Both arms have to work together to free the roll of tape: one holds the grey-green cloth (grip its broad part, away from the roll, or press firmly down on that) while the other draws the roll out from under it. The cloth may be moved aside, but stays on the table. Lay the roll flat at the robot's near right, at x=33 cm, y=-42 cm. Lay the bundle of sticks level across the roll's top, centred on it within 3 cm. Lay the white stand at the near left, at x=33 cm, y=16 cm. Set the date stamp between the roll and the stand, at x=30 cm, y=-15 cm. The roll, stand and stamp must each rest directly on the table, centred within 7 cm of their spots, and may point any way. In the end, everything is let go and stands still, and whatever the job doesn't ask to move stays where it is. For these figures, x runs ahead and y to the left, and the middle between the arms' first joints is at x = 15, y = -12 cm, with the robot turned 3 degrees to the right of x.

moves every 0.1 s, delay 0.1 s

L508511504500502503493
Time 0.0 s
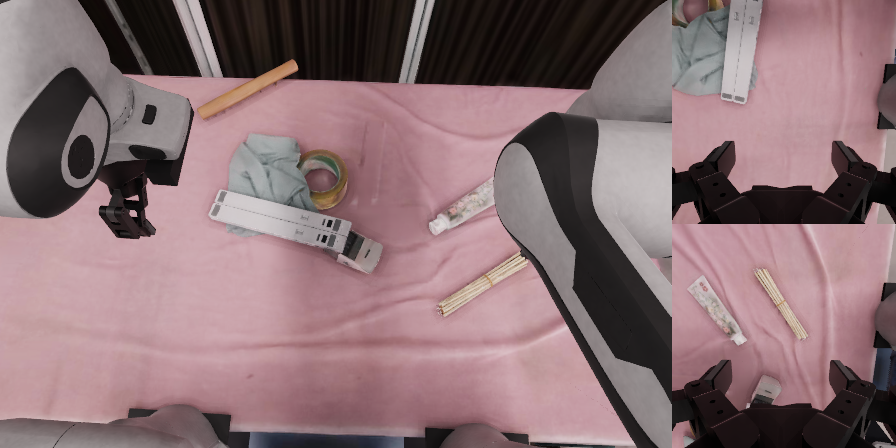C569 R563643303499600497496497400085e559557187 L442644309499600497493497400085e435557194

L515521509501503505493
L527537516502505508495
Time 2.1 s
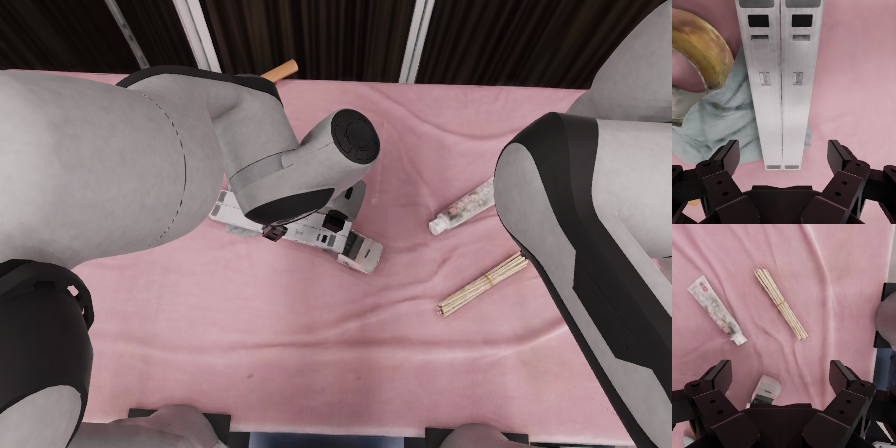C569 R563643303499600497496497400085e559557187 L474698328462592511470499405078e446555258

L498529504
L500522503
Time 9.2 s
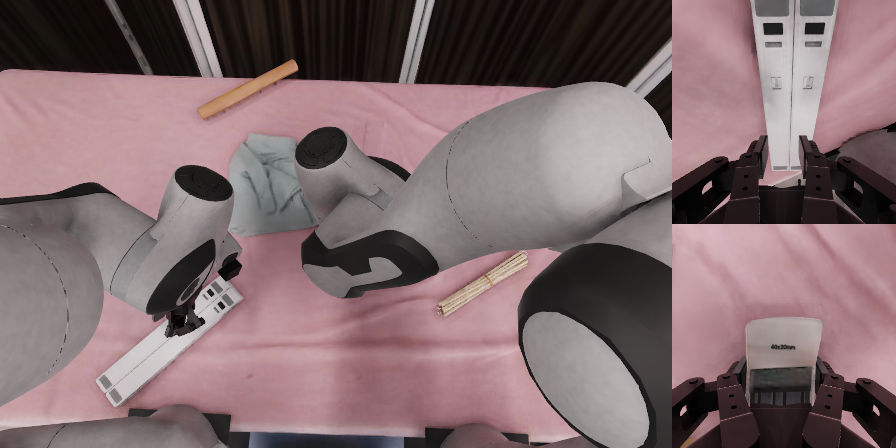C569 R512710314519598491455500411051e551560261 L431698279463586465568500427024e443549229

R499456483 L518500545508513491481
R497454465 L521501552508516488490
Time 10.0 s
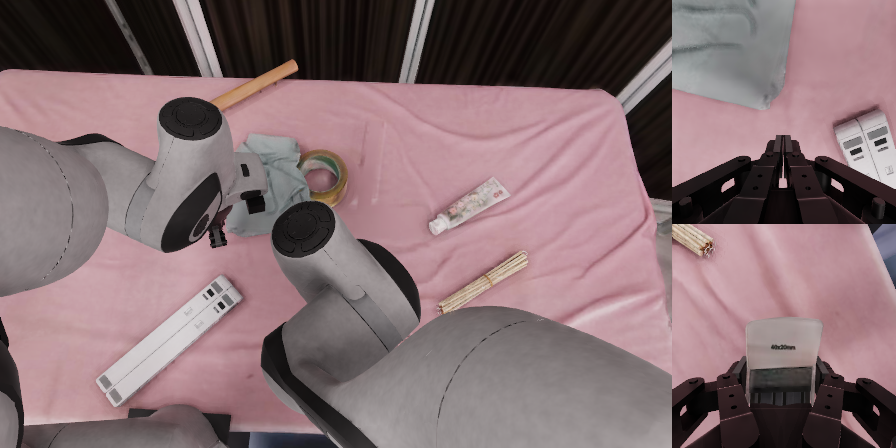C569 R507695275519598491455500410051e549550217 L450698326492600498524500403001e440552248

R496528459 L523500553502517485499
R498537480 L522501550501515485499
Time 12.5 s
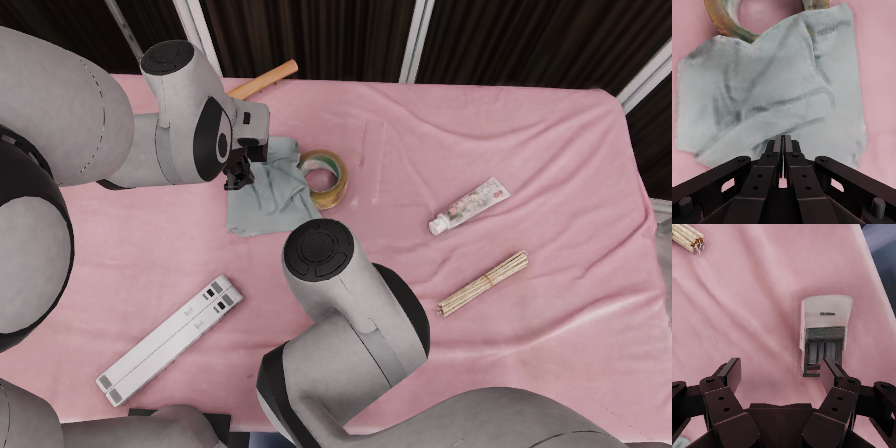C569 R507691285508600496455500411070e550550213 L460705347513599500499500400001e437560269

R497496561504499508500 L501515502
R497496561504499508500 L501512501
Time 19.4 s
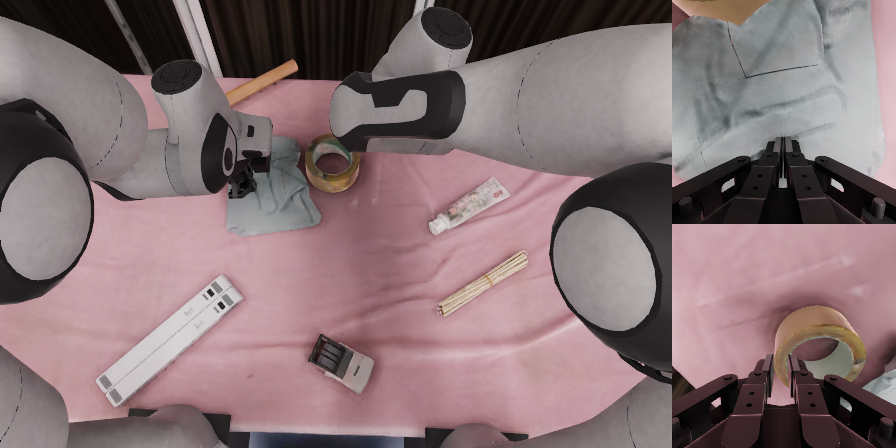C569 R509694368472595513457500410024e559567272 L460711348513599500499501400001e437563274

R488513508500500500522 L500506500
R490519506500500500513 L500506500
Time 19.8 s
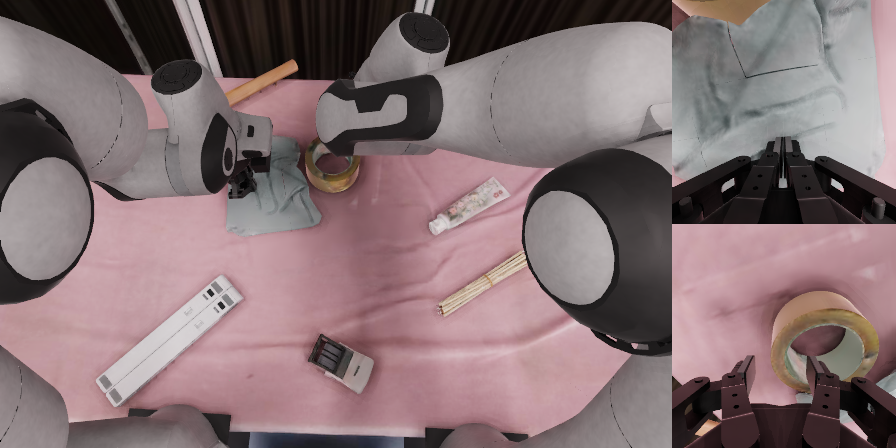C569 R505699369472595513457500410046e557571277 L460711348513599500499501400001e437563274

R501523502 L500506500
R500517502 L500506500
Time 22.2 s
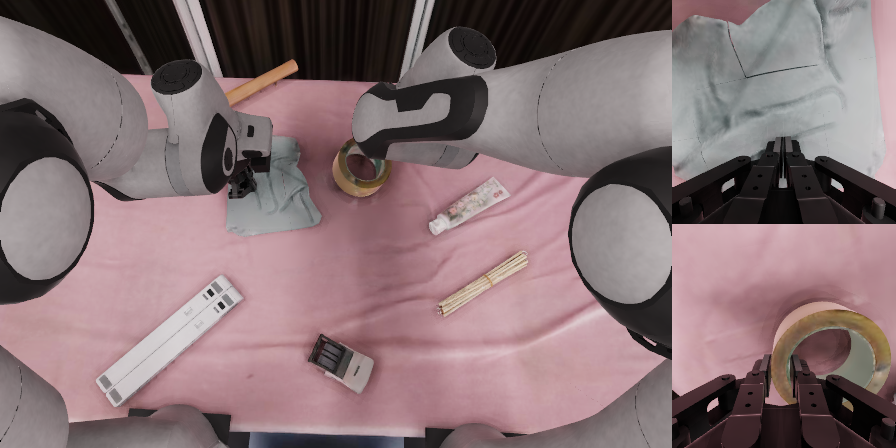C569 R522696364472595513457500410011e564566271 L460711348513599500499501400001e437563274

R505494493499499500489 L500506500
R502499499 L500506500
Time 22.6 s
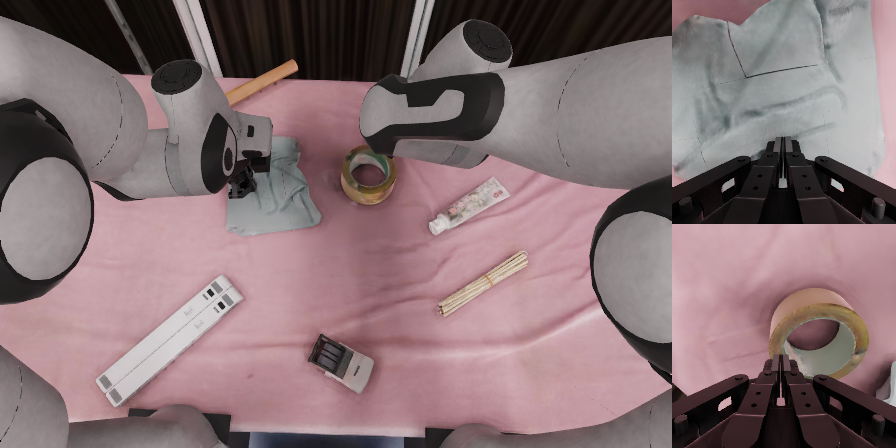C569 R524694362472595512458499409001e565563268 L460711348513599500499501400001e437563274

L500506500
L500506500
L500506500
R500500500500500500540 L499491499499500500540
R500500500500500500540 L498476499499500500540
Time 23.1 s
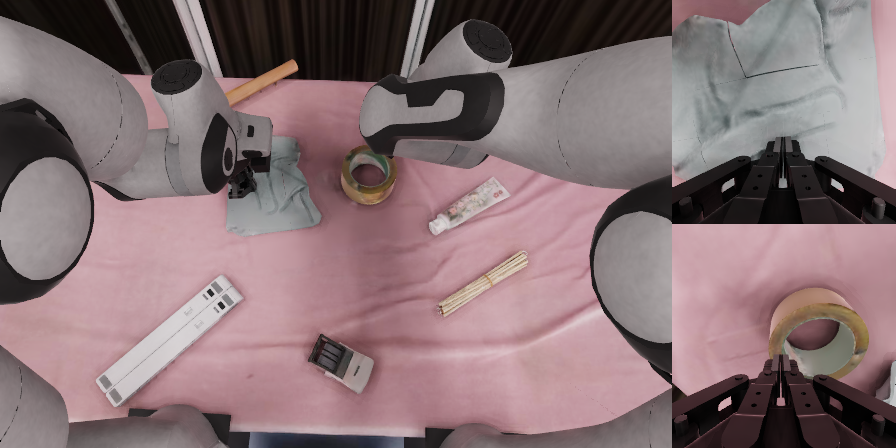C569 R524694362472595512458499409003e565563268 L460711348513599500499500400003e437562273

R499506502500500500540 L486462495499500500540
R498513504501500500531 L477457491500500499540
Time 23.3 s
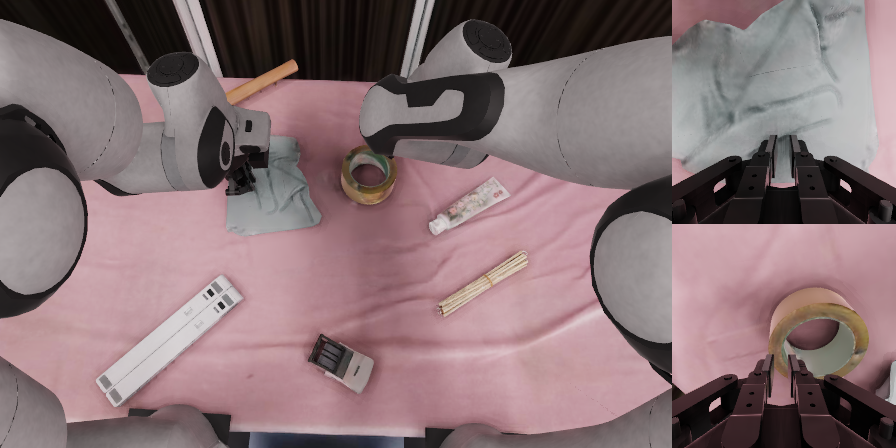C569 R523695362472595512458499409024e565564269 L458703348513599500499500400021e437559267

R498522505501500500522 L465469485500500499540
R499526504500501500513 L463479485500500499540
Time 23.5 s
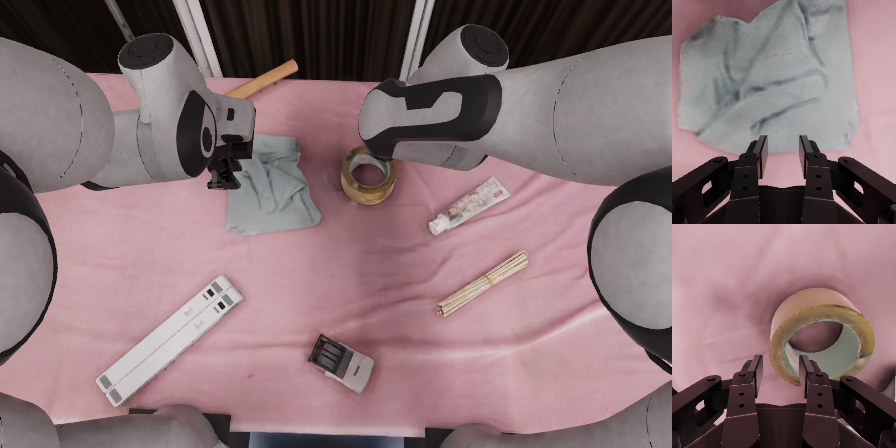C569 R523698363472595513458499409038e565566271 L452697346513599500499500400034e436556261

R500524503 L471487488499500500532
R500521503 L480489492500501500524
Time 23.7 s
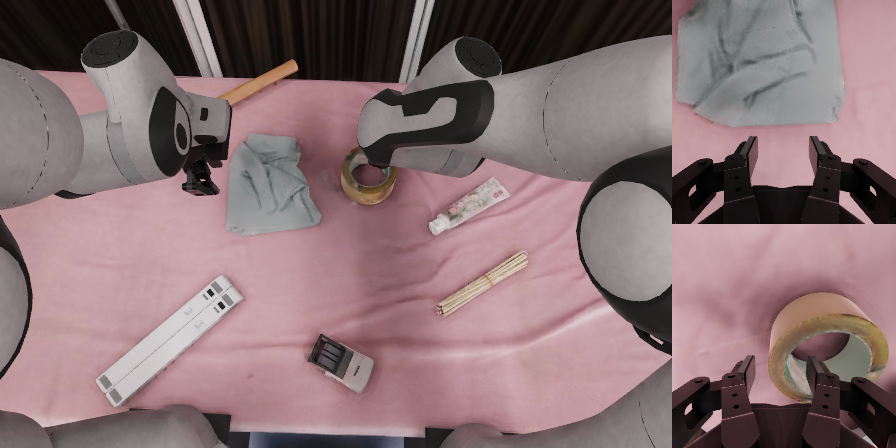C569 R523705364471595512457499410046e566569275 L443693343513599500500500400055e435554256

R500511501 L494494496500501500515
R500503501 L499498497500500499507
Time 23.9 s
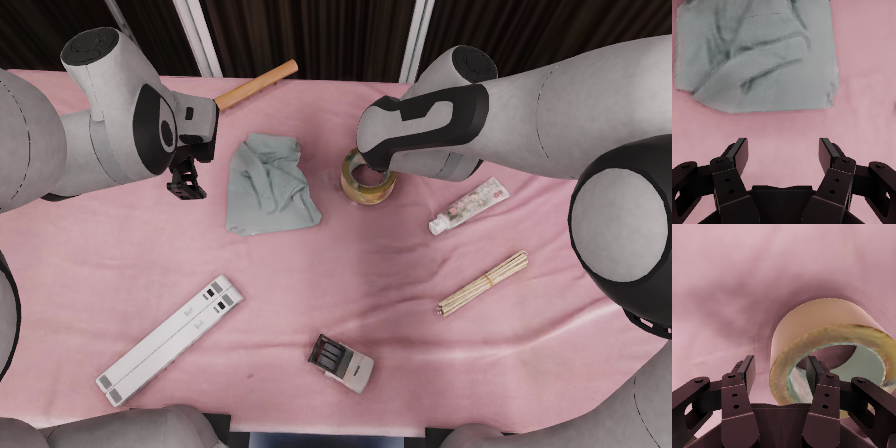C569 R523708364471595513457499410046e566571277 L441691342513599500499500400070e435553254

R501498501 L502499499
hold
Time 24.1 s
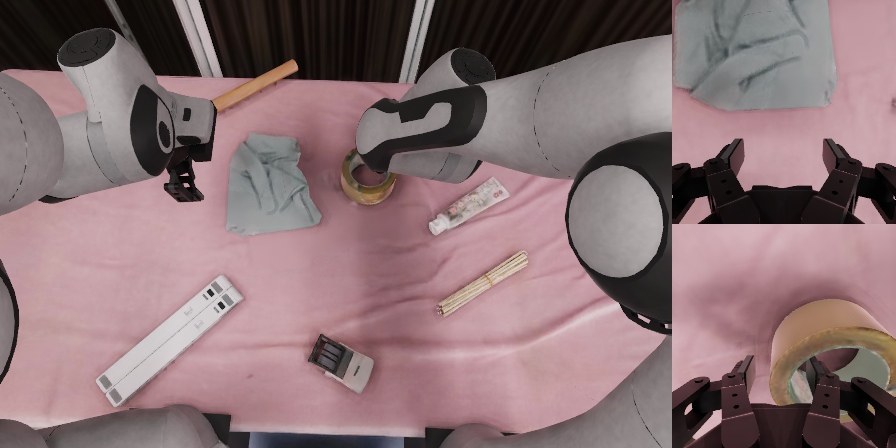C569 R523708364471595513457499410046e566571277 L441691342513599500499500400070e435553253

hold
hold
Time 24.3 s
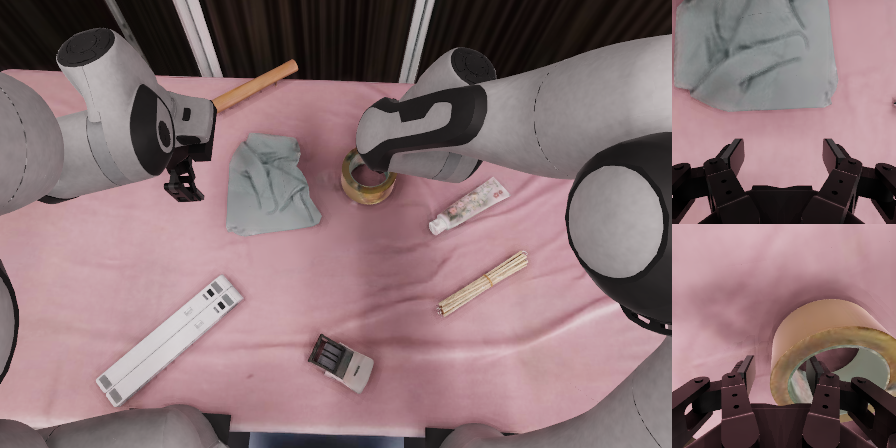C569 R523708364471595513457499410046e566571277 L441691342513599500499500400070e435553253

hold
hold
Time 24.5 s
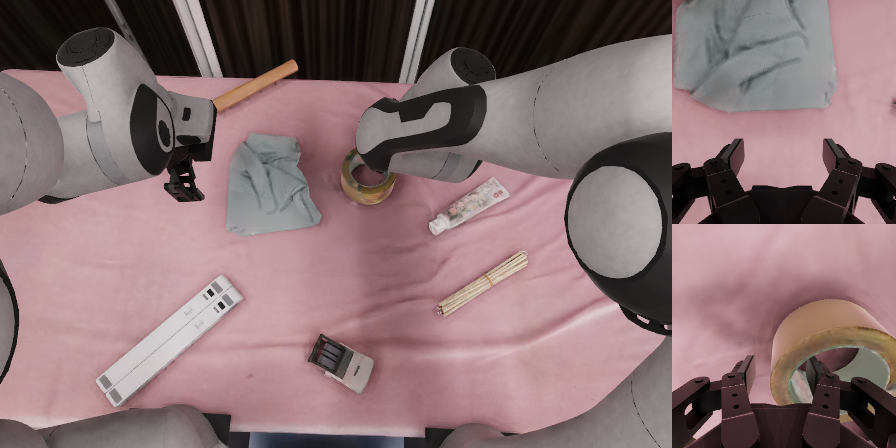C569 R523708364472595513457499410046e566571277 L441691342514599500499500400070e435553253

hold
hold
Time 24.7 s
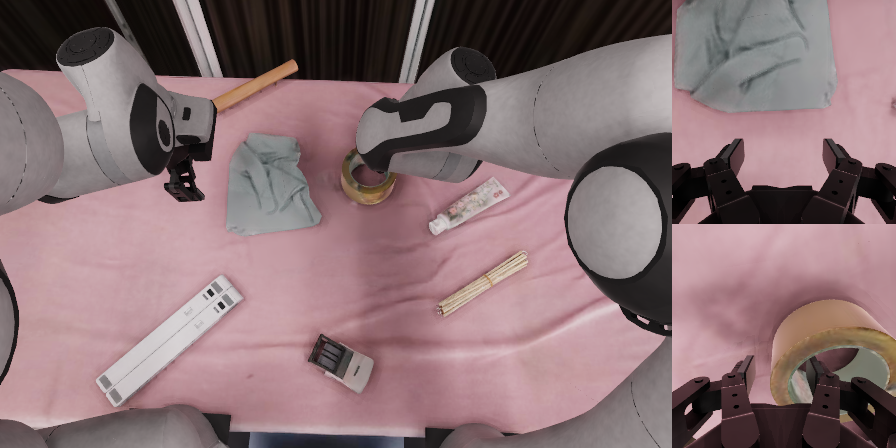C569 R523708364472595513457499410046e566571277 L441691342514599500499500400070e435553253

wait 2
R500500500500500500460
R500500500500500500460
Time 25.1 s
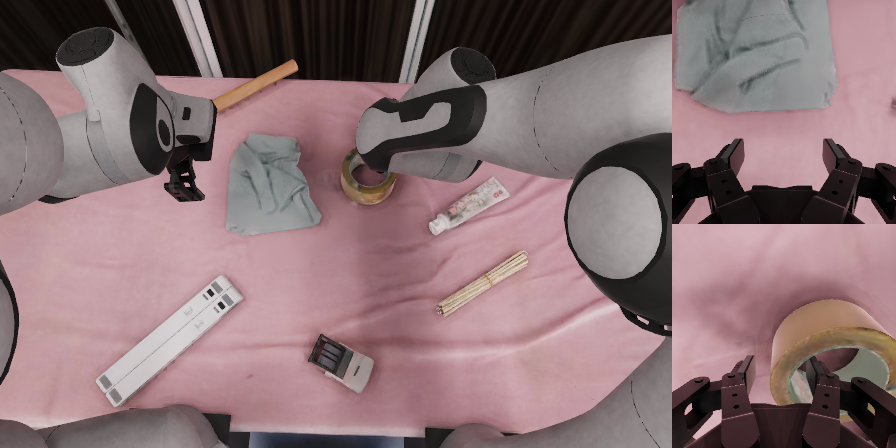C569 R523708364472595513457499410042e566571277 L441691342514599500499500400070e435553253

R500500500500500500460
R500500500500500500468
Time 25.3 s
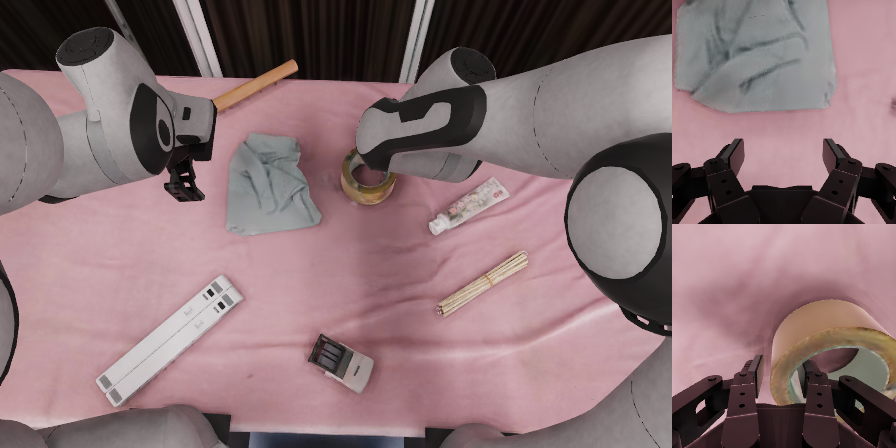C569 R523708364472595513457499410022e566571277 L441691342514599500499500400070e435553253

R500499500500500500478
R500500500500500500482
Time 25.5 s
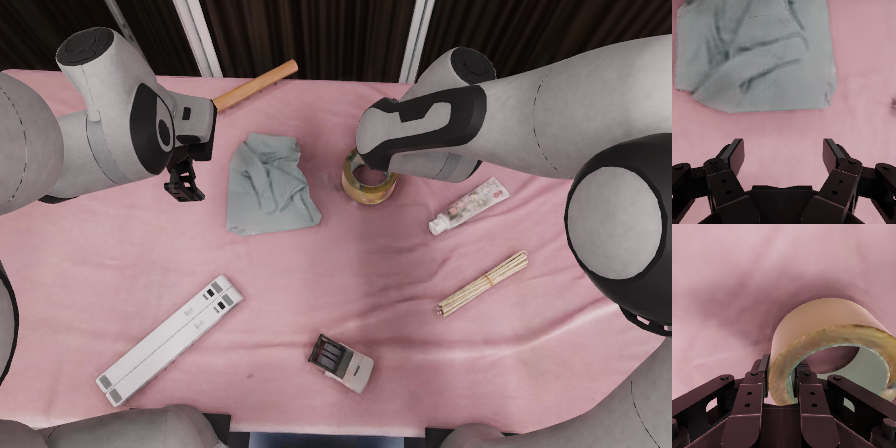C569 R523708364472595513457499410018e566571277 L441691342514599500499500400070e435553253

R500494498500499500482
R500488497500499500482
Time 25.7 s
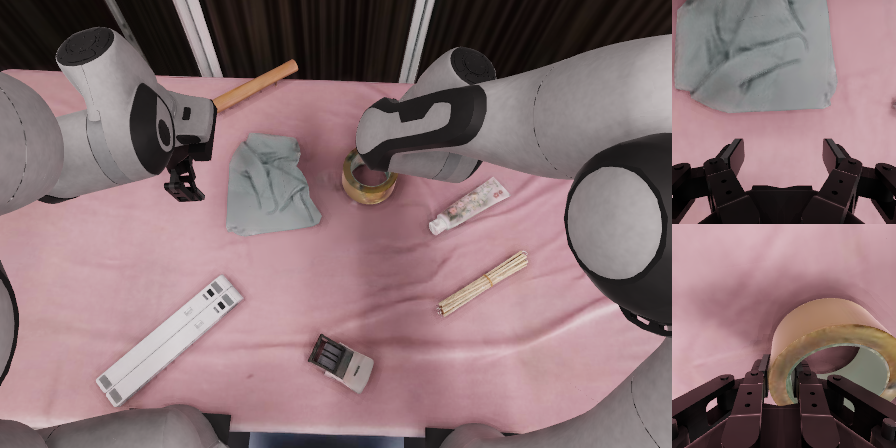C569 R523707364472595513457499410018e565570276 L441691342514599500499500400070e435553253

R502488481500496500490
R504493465500493500490
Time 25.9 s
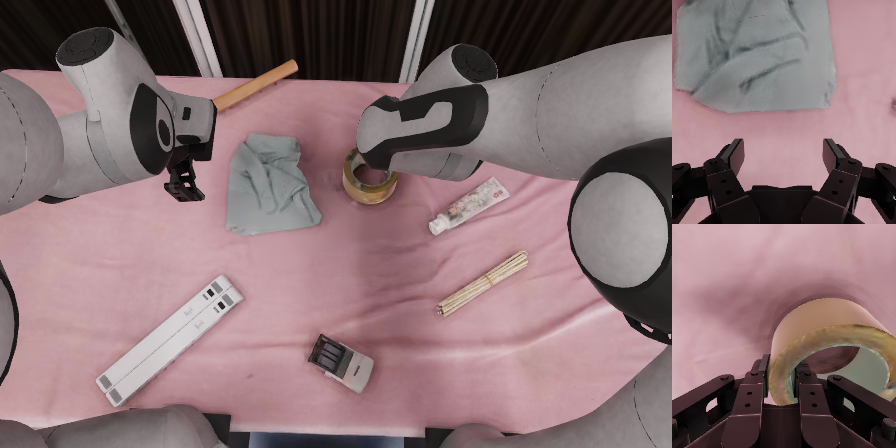C569 R523705362472595512459500409018e566569275 L441691342514599500499500400070e435553253

R506500455500492501490
R506499459501493501490
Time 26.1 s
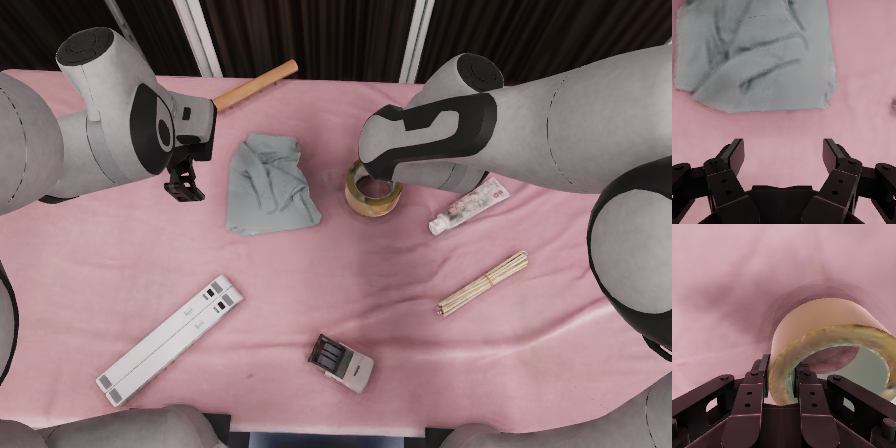C569 R525705351472595510466499406018e567565269 L441691342514599500499500400070e435553253

R506498461501492501490
R507498460501492500490
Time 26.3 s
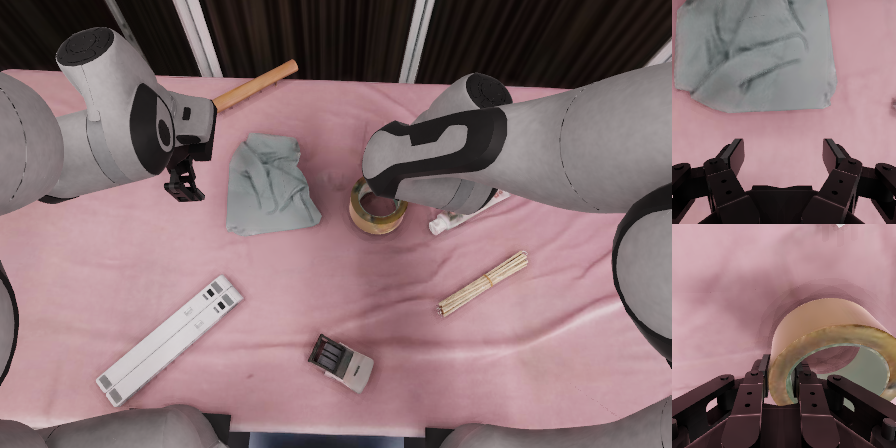C569 R526705343471595508471499404018e568562265 L441691342514599500499500400070e435553253

R510498460501492501490
R512498461501491501490
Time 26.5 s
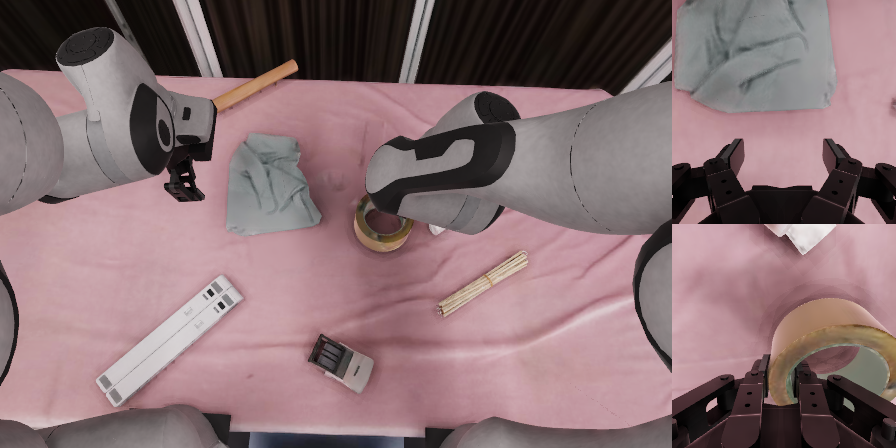C569 R528705334470595506477499403018e568559261 L441691342514599500499500400070e435553253

R514498463501491501490
R514498465500492500490
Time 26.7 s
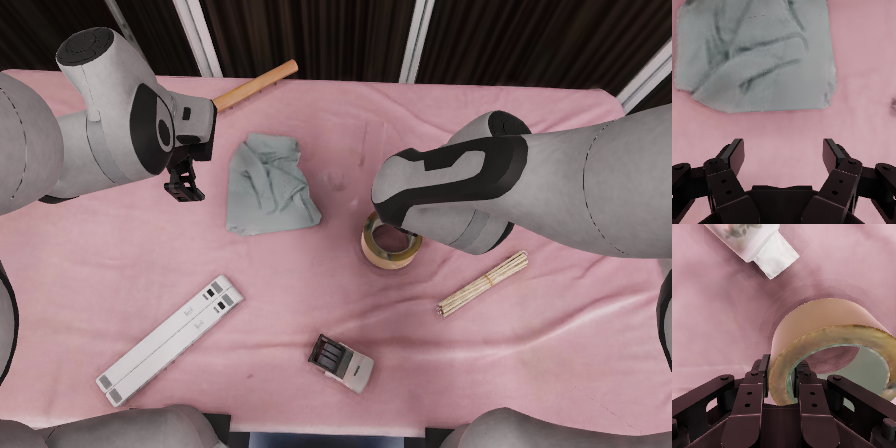C569 R531705326470595505484500401018e568557256 L441691342514599500499500400070e435553253

R510498474500494500490
R508498483500496500490
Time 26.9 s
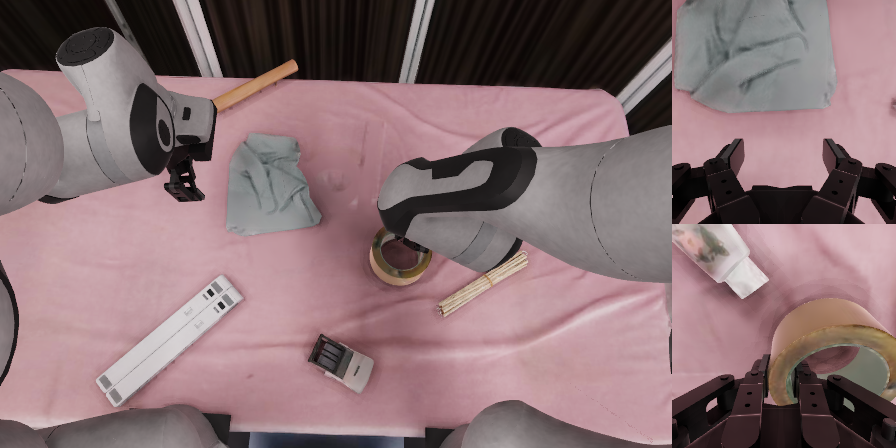C569 R533704321470595503488499401018e567556253 L441691342514599500499500400070e435553253

R502498494
R501499499
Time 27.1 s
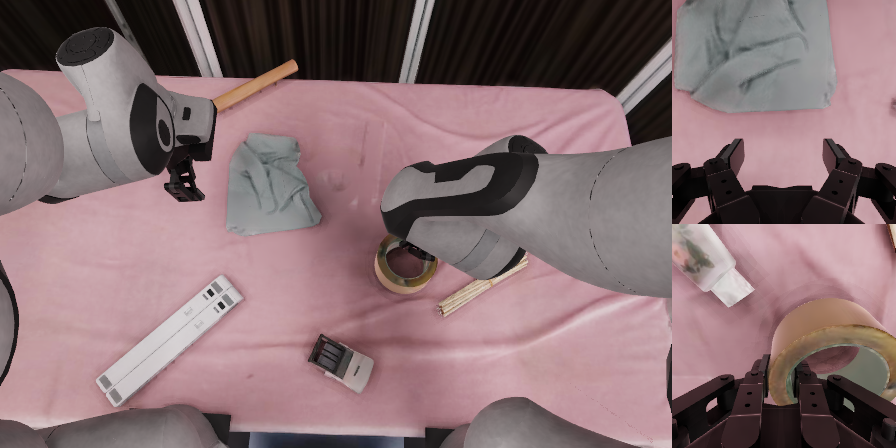C569 R535704318470595502490499400018e566555250 L441691342514599500499500400070e435553253

R499499502
hold
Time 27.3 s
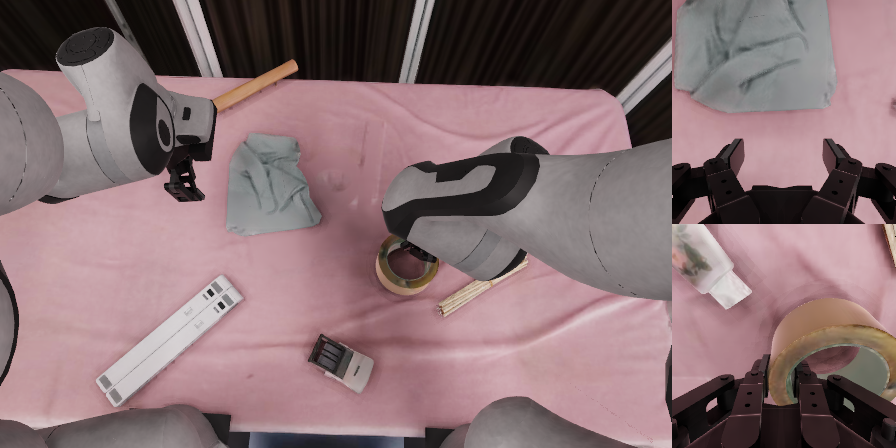C569 R535704318470595502490499400018e566554250 L441691342514599500499500400070e435553253

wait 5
R505489494501497501490
R511479489500495501490
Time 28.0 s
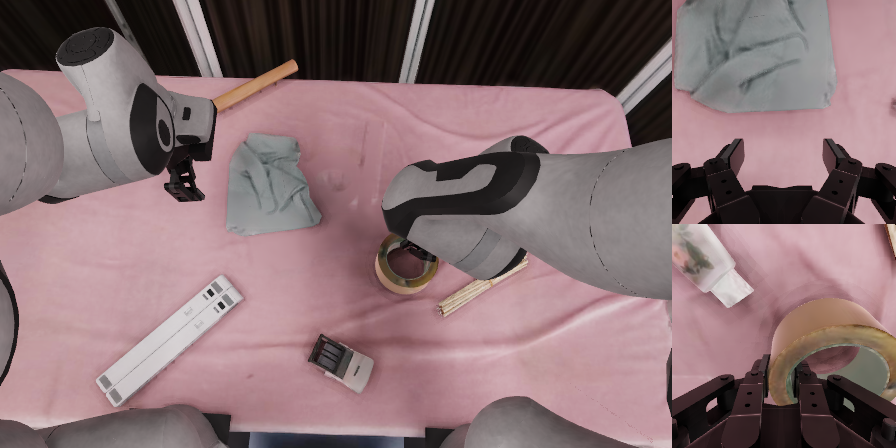C569 R535703318468595502492500400018e563553247 L441691342514599500499500400070e435553253

R526478476500492499490
R532484468500489499490
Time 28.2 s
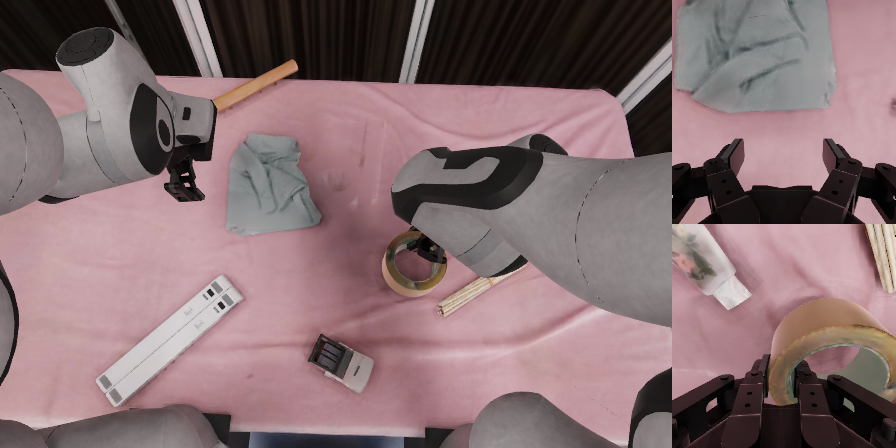C569 R538699315468595501496500400018e556552241 L441691342514599500499500400070e435553253

R539495461500488500490
R542498461500488501490
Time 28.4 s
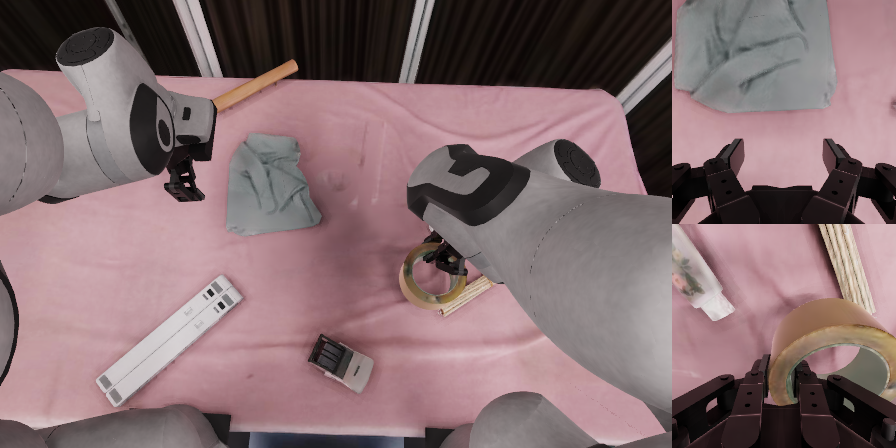C569 R545697308469595498505500400018e545551233 L441691342514599500499500400070e435553253

R541500461500487500490
R541499460500486499490
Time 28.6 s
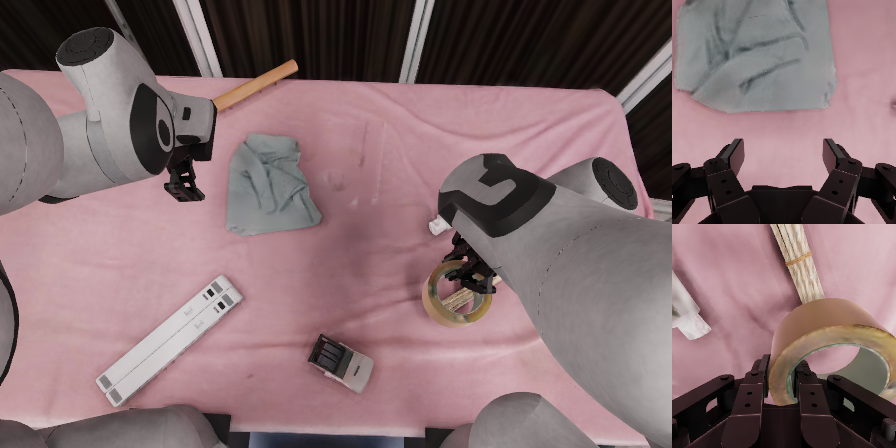C569 R556697298469595495517500401018e541552228 L441691342514599500499500400070e435553253

R541500461500487499490
R542502460500487500490
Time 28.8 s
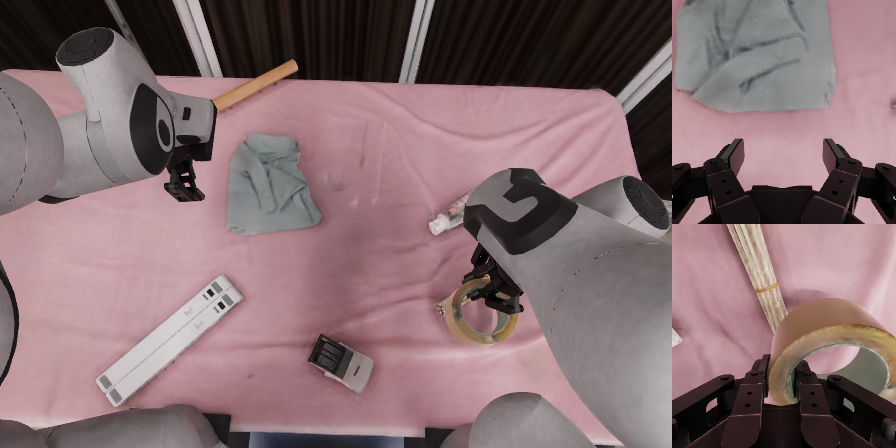C569 R562697292470595493525500403018e540552226 L441691342514599500499500400070e435553253

R532514470499490500490
R522524480499494500490
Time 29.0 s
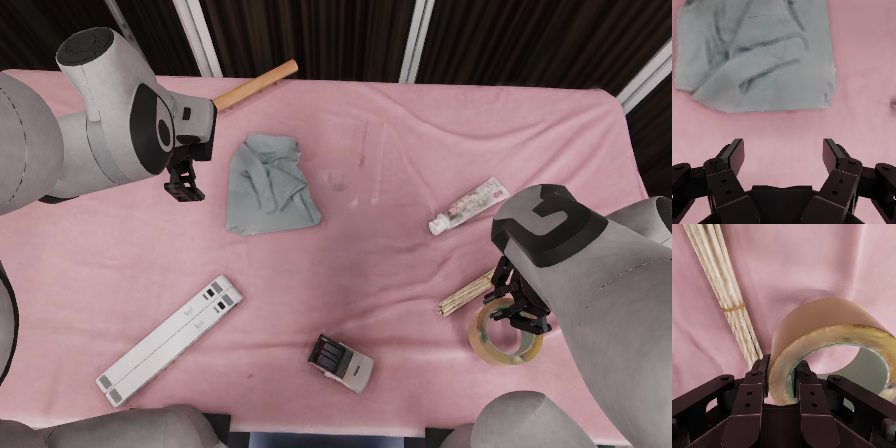C569 R570698284471595490533500406018e541552226 L441691342514599500499500400070e435553253

R509524494500497500490
R505517498
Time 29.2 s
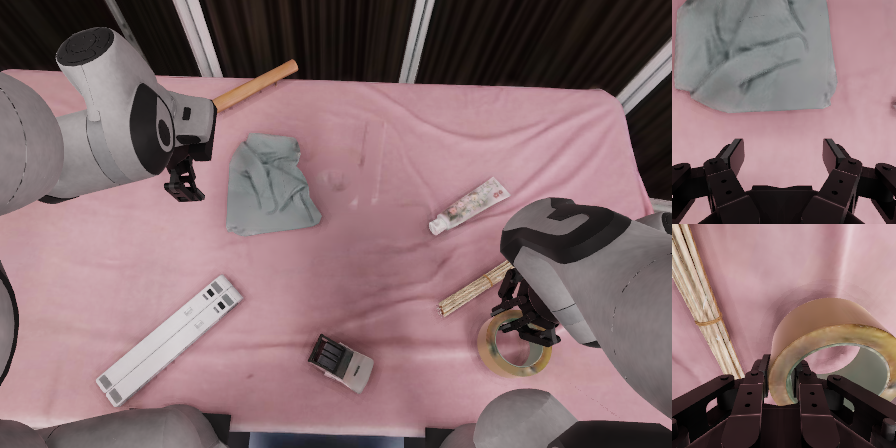C569 R574705280470595489537500407018e549551232 L441691342514599500499500400070e435553253

R501507501
R500505500
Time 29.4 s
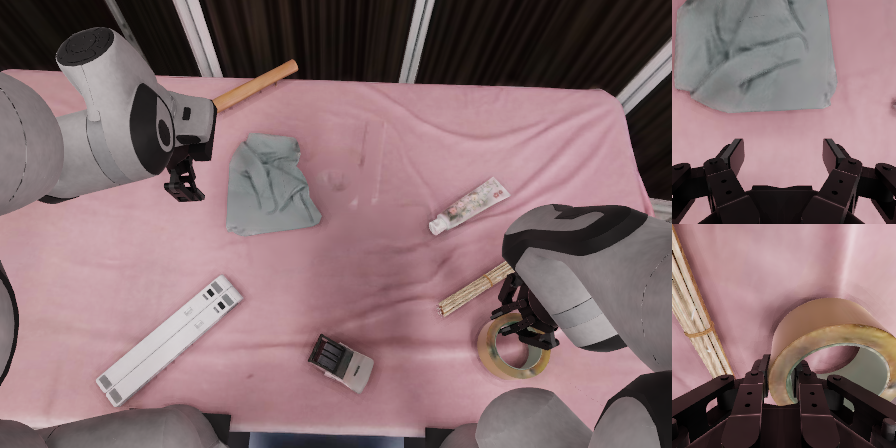C569 R574706281470595489537501407018e554550234 L441691342514599500499500400070e435553253

R501504500
R501504499
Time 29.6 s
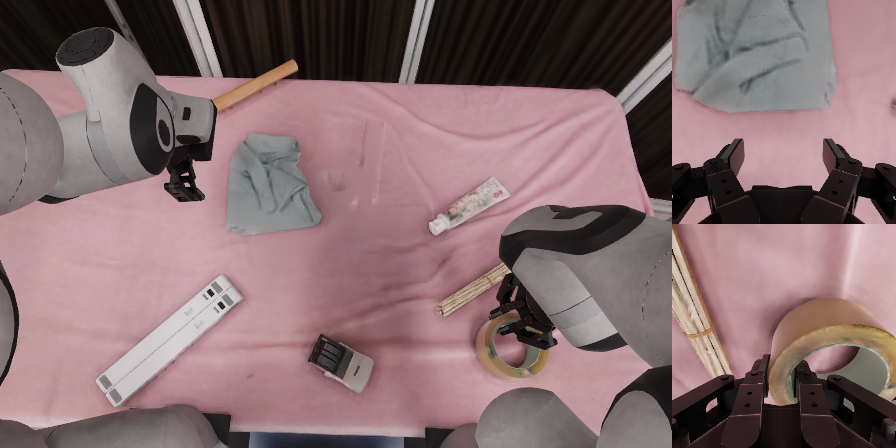C569 R574707281471595489537501407018e555551235 L441691342514599500499500400070e435553253

R501503500
R501501500
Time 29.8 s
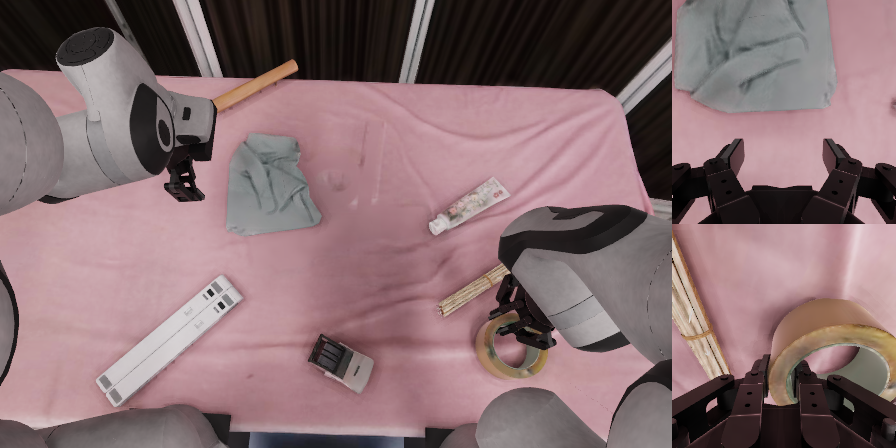C569 R574708281471595489537501407018e556551236 L441691342514599500499500400070e435553253

hold
hold
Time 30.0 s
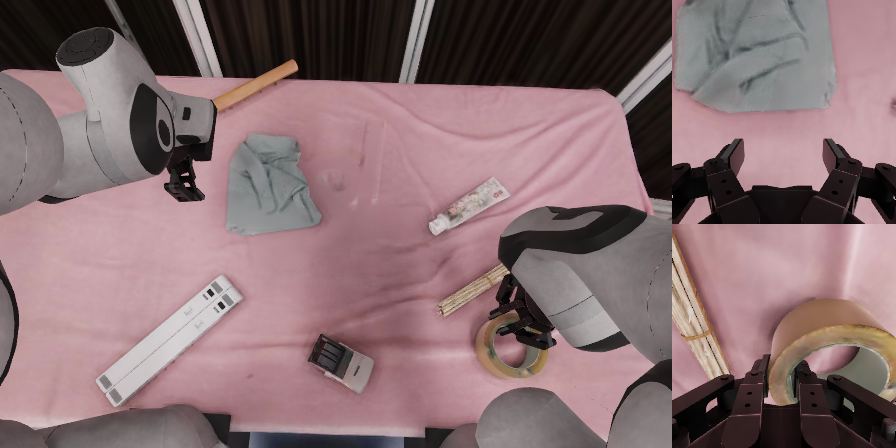C569 R574708281471595489537500407018e556551236 L441691342514599500499500400070e435553253

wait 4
R501501500500500499534
R501501500500500499534
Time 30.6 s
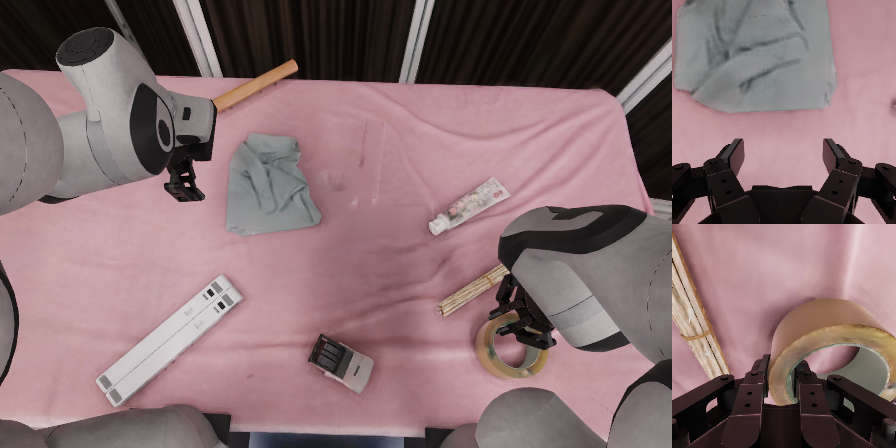C569 R574708281471595489537500407019e556551236 L441691342514599500499500400070e435553253

R501501500500500499533
R500500499499500500524
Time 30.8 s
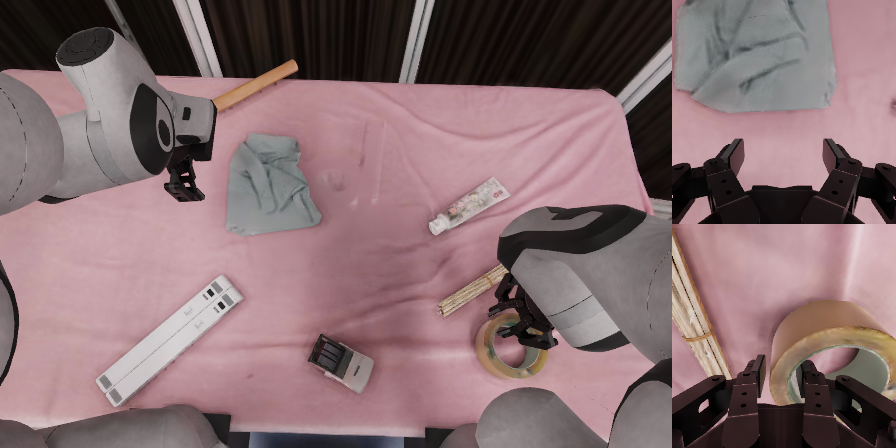C569 R574708281471595489537500407038e556551236 L441691342514599500499500400070e435553253

R501486499500500500514
R501472499
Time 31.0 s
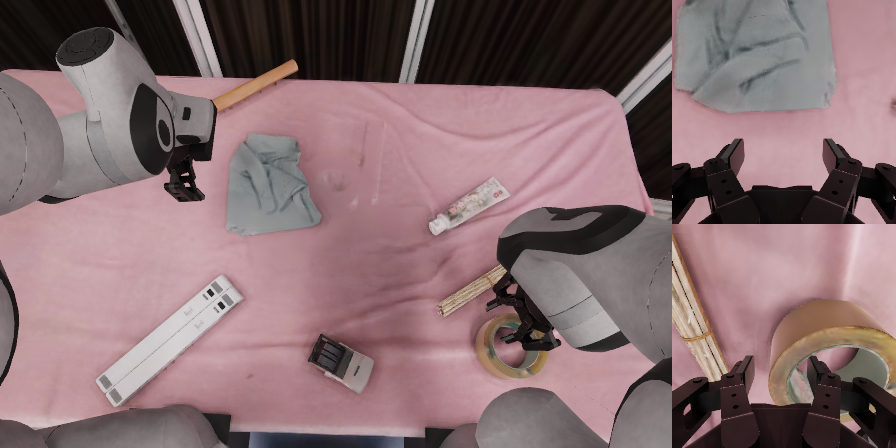C569 R574707280471595488537500407052e552551233 L441691342514599500499500400070e435553253

R501459513500497501500
R499458525498494503500
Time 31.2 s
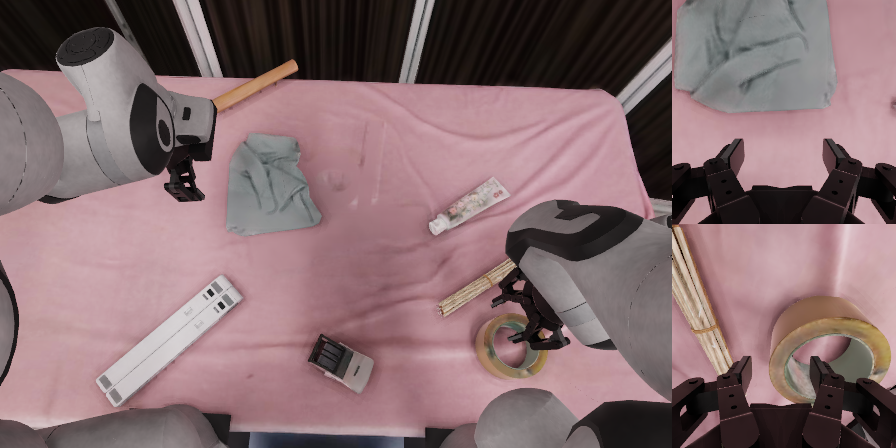C569 R574698282472595488539500408052e545551228 L441691342514599500499500400070e435553253

R502477542497492506500
R506494549497490508500
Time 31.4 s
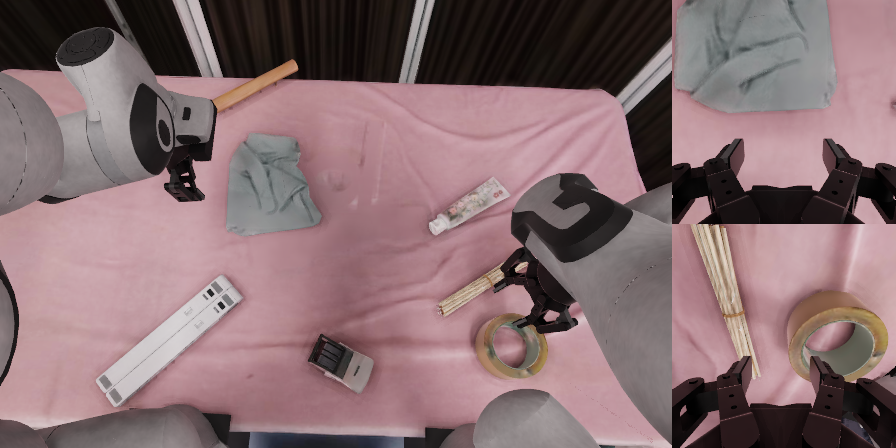C569 R574693288470594486543500410052e544551228 L441691342514599500499500400070e435553253

R503506538497493506500
R503502525498496503500
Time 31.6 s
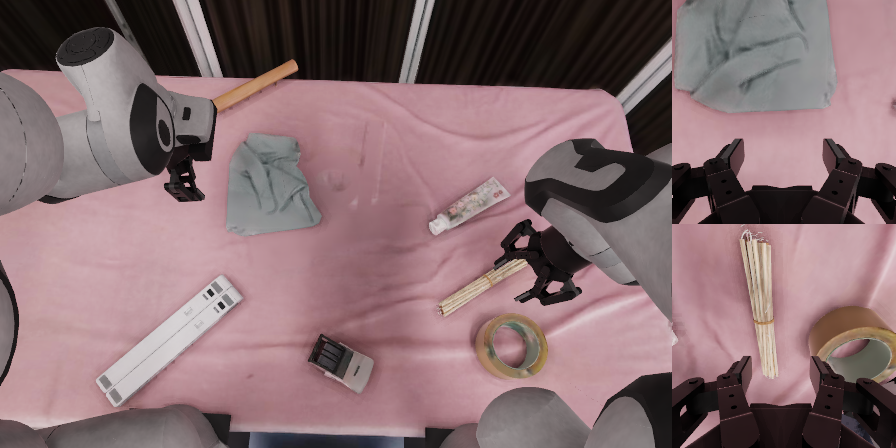C569 R575693298465592482549501413052e555551234 L441691342514599500499500400070e435553253

R501497506499497499500
R498498501
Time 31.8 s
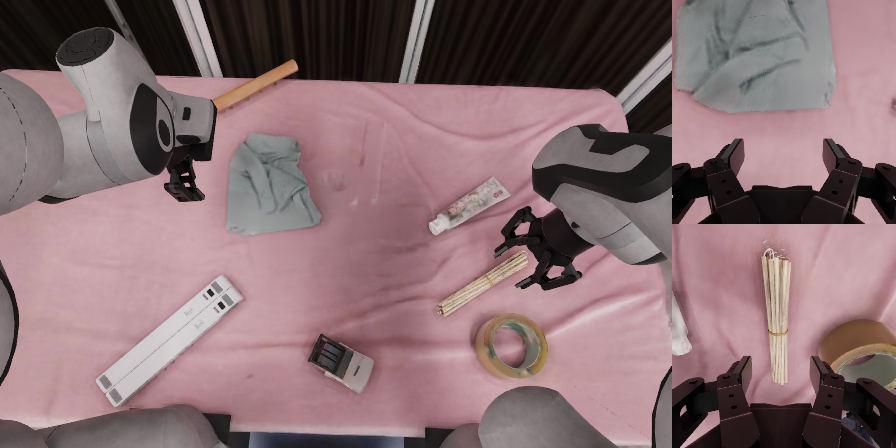C569 R576693302465591480551501414052e562551238 L441691342514599500499500400070e435553253

hold
hold
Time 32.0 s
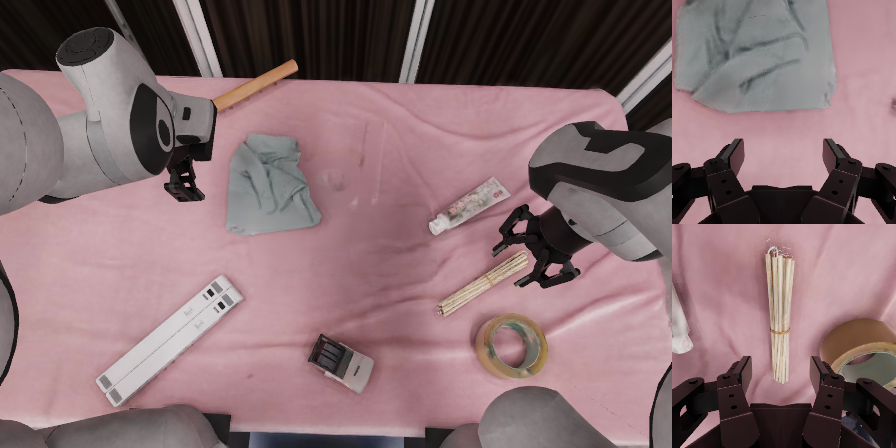C569 R575693302465591479552500414052e562551238 L441691342514599500499500400070e435553253

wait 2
R494511497
R486523494
R483536493
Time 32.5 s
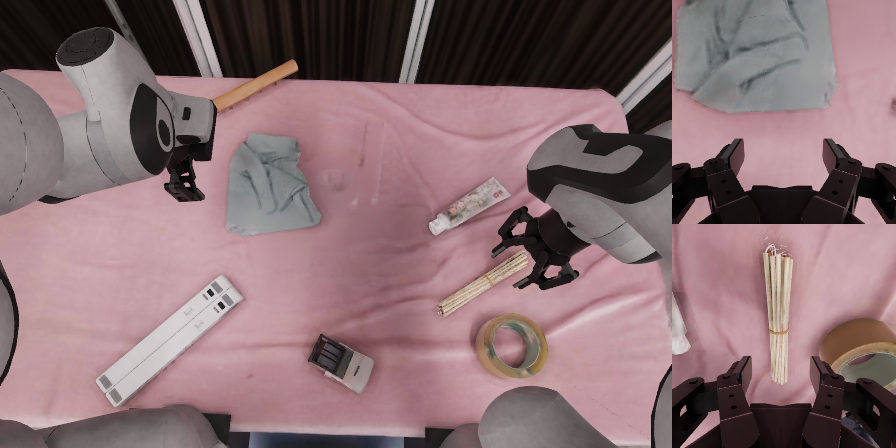C569 R574695301465591479552500414052e563551239 L441691342514599500499500400070e435553253

R487538496
R495531499
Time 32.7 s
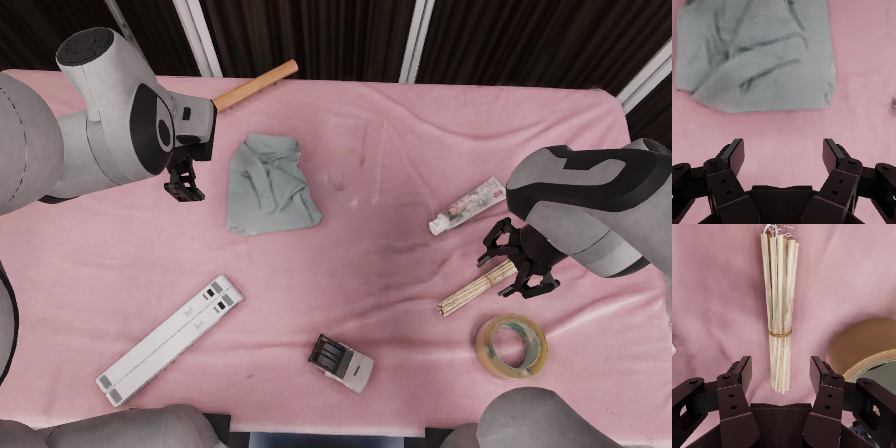C569 R570703299465591479552500414052e569552243 L441691342514599500499500400070e435553253

R499524501
R501511501
